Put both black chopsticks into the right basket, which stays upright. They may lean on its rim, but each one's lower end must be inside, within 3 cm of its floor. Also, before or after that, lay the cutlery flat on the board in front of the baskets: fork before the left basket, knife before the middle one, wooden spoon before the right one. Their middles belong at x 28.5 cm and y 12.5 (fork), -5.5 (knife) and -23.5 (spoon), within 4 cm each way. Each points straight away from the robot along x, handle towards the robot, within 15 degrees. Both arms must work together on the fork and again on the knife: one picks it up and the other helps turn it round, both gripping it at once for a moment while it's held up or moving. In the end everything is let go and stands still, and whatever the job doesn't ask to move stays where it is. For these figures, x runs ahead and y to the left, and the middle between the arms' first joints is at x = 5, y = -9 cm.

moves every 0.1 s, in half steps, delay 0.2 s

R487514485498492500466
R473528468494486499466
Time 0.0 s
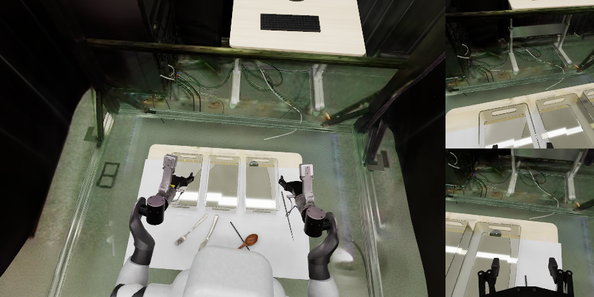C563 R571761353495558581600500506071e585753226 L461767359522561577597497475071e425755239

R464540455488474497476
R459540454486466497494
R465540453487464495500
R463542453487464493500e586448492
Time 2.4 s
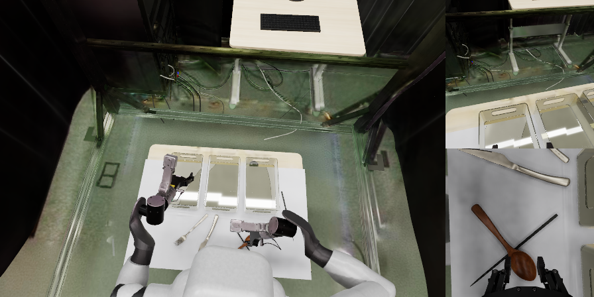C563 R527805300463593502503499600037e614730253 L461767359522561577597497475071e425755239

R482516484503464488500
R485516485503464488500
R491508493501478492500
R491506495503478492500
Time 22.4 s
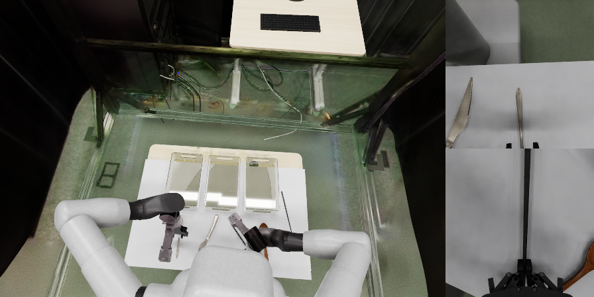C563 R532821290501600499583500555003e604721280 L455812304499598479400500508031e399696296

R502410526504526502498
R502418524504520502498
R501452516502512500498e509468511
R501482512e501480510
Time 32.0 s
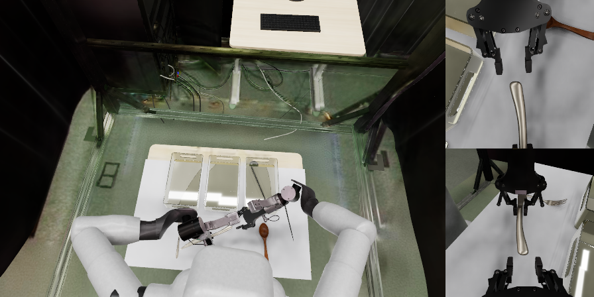C563 R516799313419548465461501592032e598712290 L490804303522597509533501406014e401716290

R496510500499492506500
R496506502 Le503490508
Le503488508
hold
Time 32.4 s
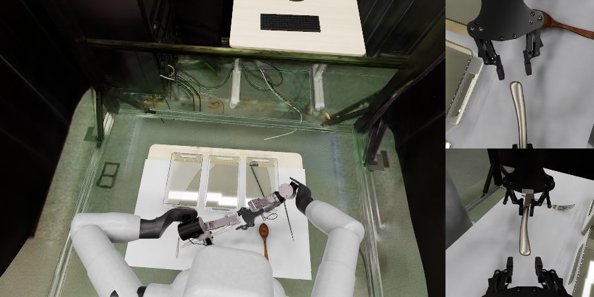C563 R516801313420544460455501589032e593716291 L490803303523597508533500406014e402714291

hold
hold
hold
hold
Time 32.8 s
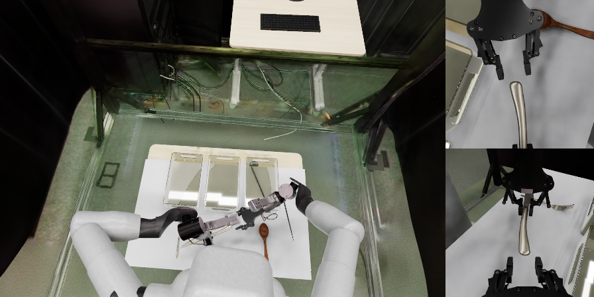C563 R516800313419544460456500590032e593716291 L491803303523597509532501405014e402713292

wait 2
R492502497
R481504492
R477504486
R478504484498496500500
R483504486
R485504489
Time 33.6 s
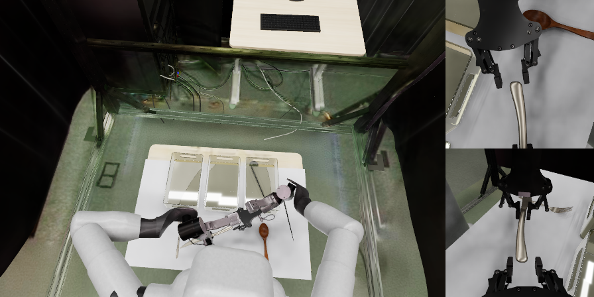C563 R512801312419543460456500590032e593717291 L491803303523597509532501405014e402713292

R491504493
R491504491
R489504489500496498500
R487504487500496500496
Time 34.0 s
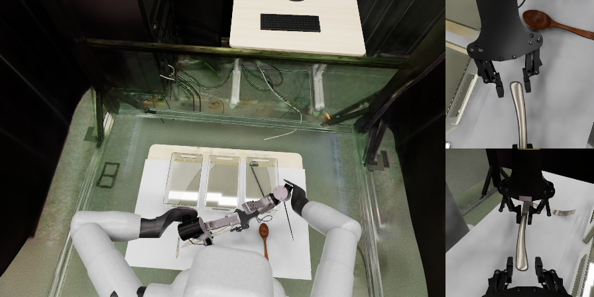C563 R510801311419543460455500590032e592717291 L491803303523597509532501405014e402713292

R487502491
R493502495498498500469
R497500494498498498471e493492509
R498500498500500498483e497490506
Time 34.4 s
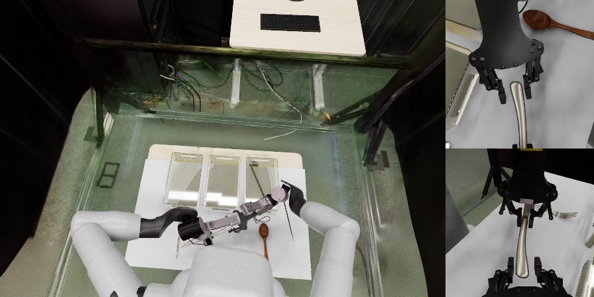C563 R508802309420543458453500589018e591717292 L491803303523597509532501405014e402713292

R500500500502500498483
R500500500500500500483
hold
hold
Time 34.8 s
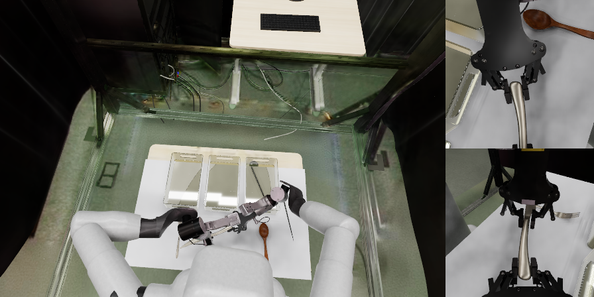C563 R508802309420544458454501589018e590716292 L491803303522597509532501405014e402713292

hold
hold
R501500494500508500490 L502500500500510500490
R505500489500518500490 L502500500500518500490
R510498479500528500490 L506500497500528498490
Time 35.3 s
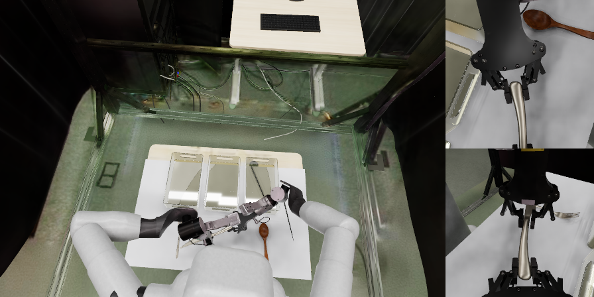C563 R508802309419543460456500590018e593716291 L490803303522597508530501405014e402712293

R514498475500536500490 L508498499500536498490e519454536
R515496472498540500490 L512498499498540500490e528450544
R515496472498540500490 L514496503500540500490
R515498470498538500490 L516498500500540500490
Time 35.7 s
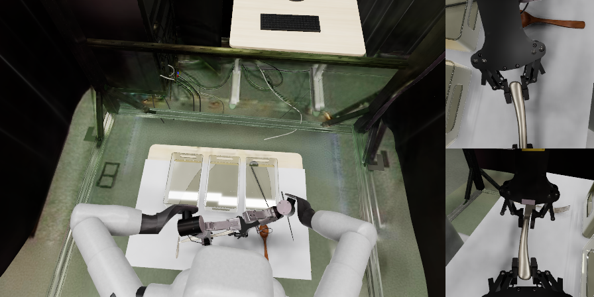C563 R510802305412544481479500598018e604713285 L491804303524597502507501400014e405706298

R515498470498540500490 L518498498500540500490
R515498470500540500490e552502435 L522498498500540500490
R515498470498540500490e546506433 L524498498500540500490
R527496467498534502519 L526498500500540500490
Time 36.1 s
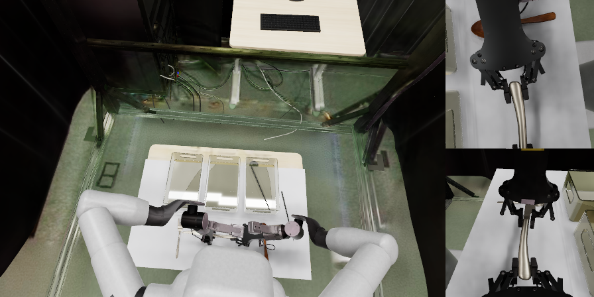C563 R513802300410544506507500600018e615711274 L495803303523597496479501402014e412698305

R539494466498530502519 L526498500500540498490
R551494461498522500516 L524500502500536500490
R558496452498514498500 L517502506502530502490
R554496457500510498500 L517502508502524500490
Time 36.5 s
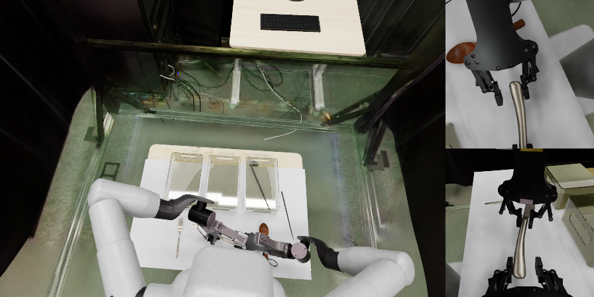C563 R520801294413543525528500596035e623710262 L500803302522597488452500412014e421693310

R557498463495516490500 L517504506502528502490
R561498468490522483500 L518508504504534502490
R565500482490524481500 L514514499504536502490e535506509
R566500498490522481500 L505520493502536504490e529514505
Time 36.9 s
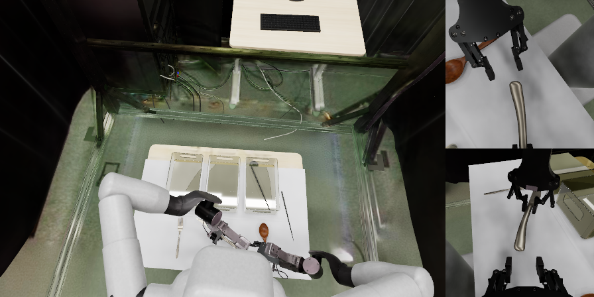C563 R530801287418548532536501593035e628705253 L504803302519597485437501423014e428691313

R566504516490522479500e515468448 L501522488500536502490
R563506526490524479500e510474457 L497522488502536502490
R558508535488524483500 L489524491504536502490
R554510537488522483500 L489522493504536502490e514514501
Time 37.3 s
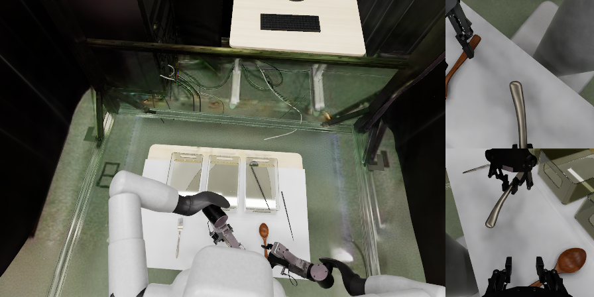C563 R545802289434564541553501585035e632697243 L505807299513597482416501445014e435692315

R551508549490522481500 L487520493502536502490e508520499
R549506552488522483500 L491522487500534502490
R545506554486522483500 L491522489502534502490
R545508554486522483500 L489522491502536502490
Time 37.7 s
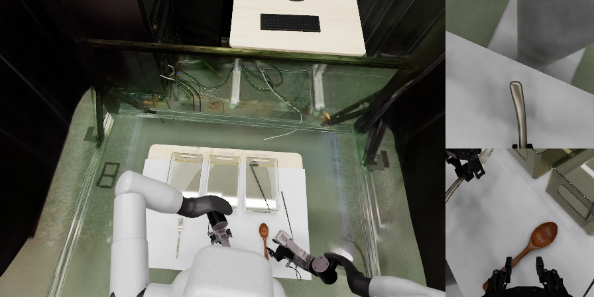C563 R556806296450576543566501575035e632695241 L503811297507598481405501469014e439694315

R537506557487522485500 L489524493502536502490e504524498
R539508557487522485500 L489524493504536500490e498532496
R535508553487520485500 L493524489500528498490
R533508549485520485500 L493524491500522500490
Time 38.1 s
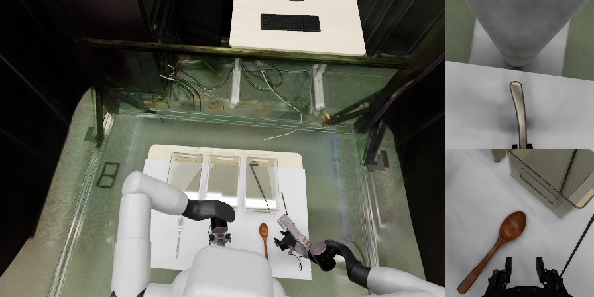C563 R565809306467586540578502562035e632696245 L501815295501598482400501496014e442696315

R528506546485522487500 L494528497502512500490e495534492
R524504544485522487500 L496528496e485542489
R521504536483520488500 L498524496
R517502535483520490500e485520534 L502520500
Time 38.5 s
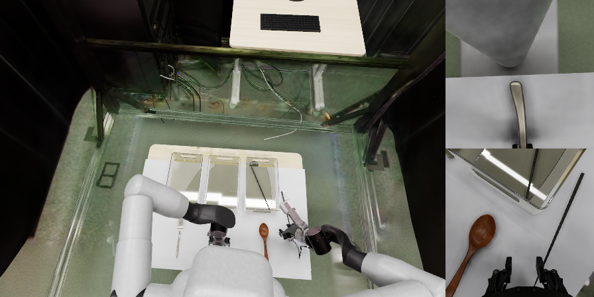C563 R572811313482593532588501548035e630698252 L500820294500599483400501507014e442701314

R517502531481522490500e485522532 L500512502
R514504525481522492500 L500506500e487520493
R512504523481520492500 L500502502500500500514e483520494
R512504523479522492500 L502500500498498500507
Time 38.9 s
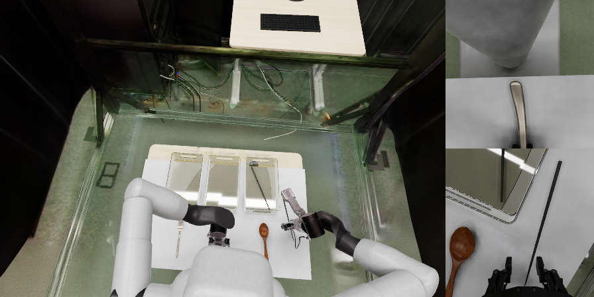C563 R575812318493598520594500534035e626701259 L500822294500599483400501507014e441705313

R510500523481522494500 L500480502
R510500521481520494500 L498460502
R508500517485514495500 L485444509500500500511
R506498518492510497500 L469440517502500500511
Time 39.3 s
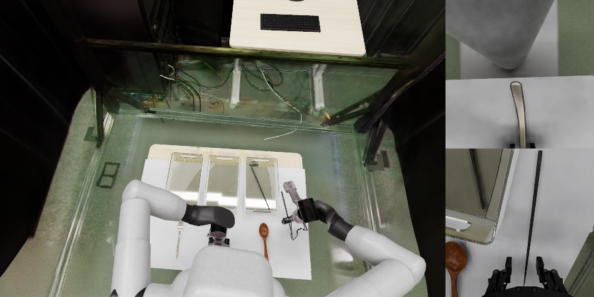C563 R578814321499600505598500518035e623704266 L500819294499598482400500507021e437704313

R505498514494508499500 L466446519502498500508e445466495
R505498510 L461448518e441468490
R503498506 L456450520
L464462519
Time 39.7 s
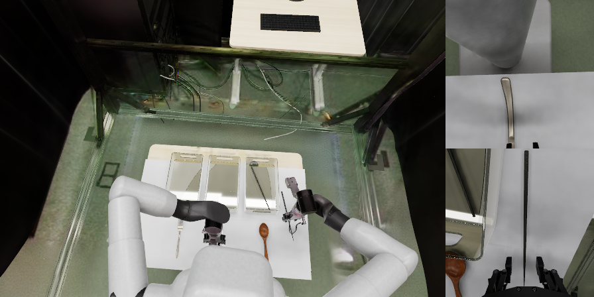C563 R579814323501600500599499513035e620705270 L494809296499598482400500507031e431698313

L465466517
L465466513
L465470515
L475480510
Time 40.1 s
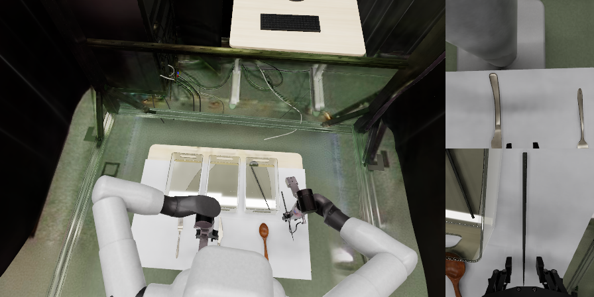C563 R579814323501600500599499513035e620705270 L486800299499598483400501507031e421691310

L479484508
L481486508
L483486508
L484488505
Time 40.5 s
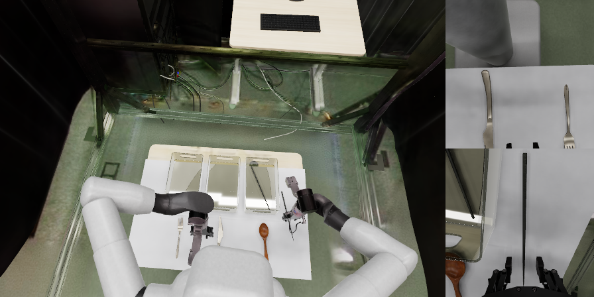C563 R579813323501600500599499513035e620705270 L482796301499599483400501507031e416687308

L486490503
L486492503
L488492503
L488492505
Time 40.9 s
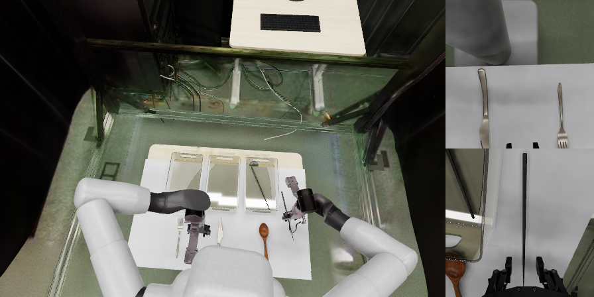C563 R579813323501600500599499513035e620705270 L479794302499599483400501506031e414685307

L492496503
hold
hold
hold
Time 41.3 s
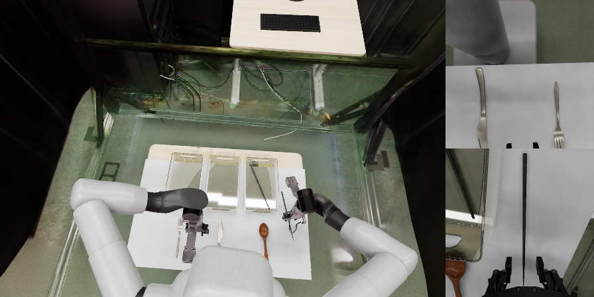C563 R579813323501600500599499513035e620705270 L478793303499599483400501506031e412685306

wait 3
R500520500
R502540498500498500500
R501546492
R501542490
R499530494498500500492
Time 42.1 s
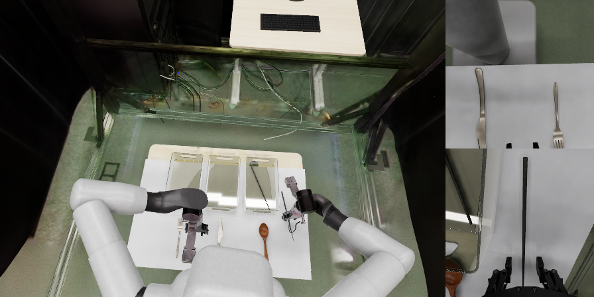C563 R579818324501600501599499514035e619707271 L478793303499598483400500506031e412685306

R501522494498500500492
R501516494500500500487
R501514494500500498491
R499512494498500498488
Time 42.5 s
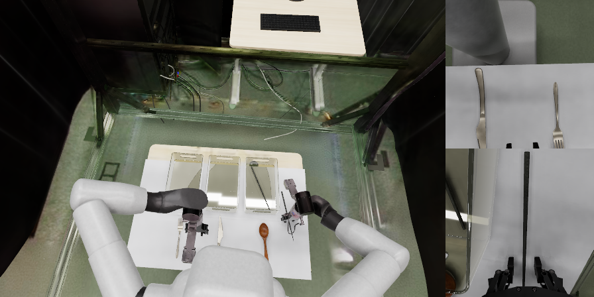C563 R579822324500600501599500514026e617709272 L478793303499598483400500506031e412685306

R499512494498500500493
R501510494498500500491
R501510494498500500494
R500508496500500500487
